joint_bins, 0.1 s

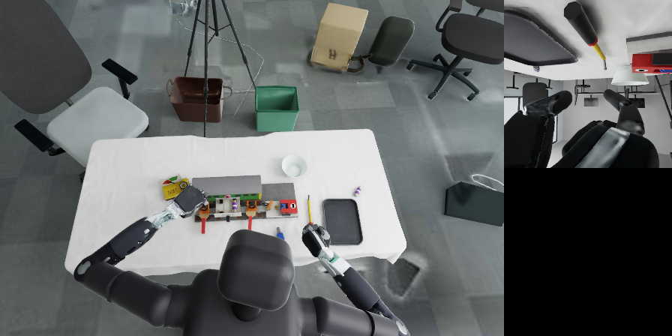R joints 2 -64 20 -127 118 -11 16, 314 -251 100, 86 -20 -47, 22 97 0, 38, tips 17 12 127, 21 78 147, 6 39 86, -11 34 83, -29 33 81. L joints -27 58 -22 -123 -51 5 -33, 353 183 219, 53 -10 -84, 69 -53 50, 17, tips -35 14 128, -32 64 144, -11 34 85, 6 36 82, 22 39 80. Camera -10 -12 1197, 46 2 -89, 7 -100 2

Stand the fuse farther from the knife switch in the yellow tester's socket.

128 128 128 128 128 128 128 112 128 128 128 128 128 128 128 128 128 128 128 128 128 128 128 135 128 134 126 135 136 132 0 128 128 128 128 128 128 128 128 128 128 128 128 128 128 128
